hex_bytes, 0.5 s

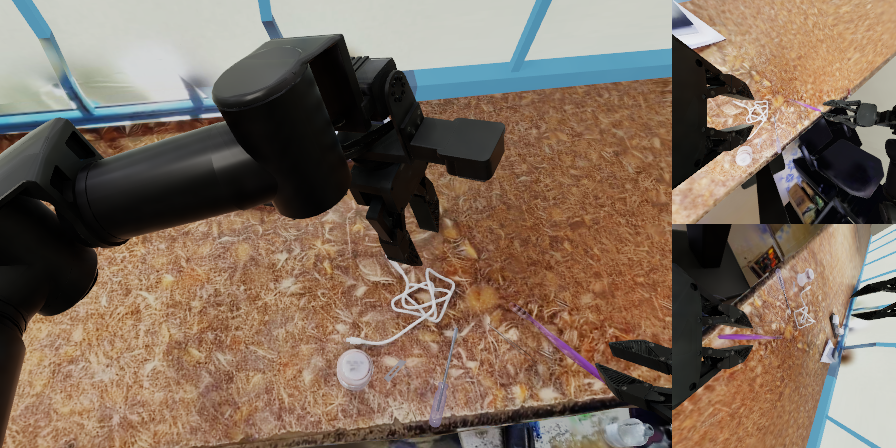R 383 674 134, -53 69 50, 69 0 73, 33. L 108 557 263, 37 91 -20, -48 0 -88, 49. Camera 740, 0 89 46, 100 0 0

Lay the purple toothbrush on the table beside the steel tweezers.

8438056B5800800800AC580080080080080080082B
